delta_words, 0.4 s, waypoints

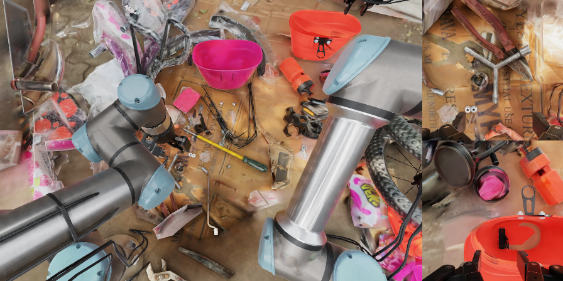R 486 547 722, 0 100 -1, -98 0 18, 50. L -153 665 265, 1 100 1, -94 0 35, 87. Camera 764, -3 92 39, 100 3 0

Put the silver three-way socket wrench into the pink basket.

R up 1 near 1 tipaway 0 L right 3 down 11 near 7 tipnear 1 cw 1 tipleft 1
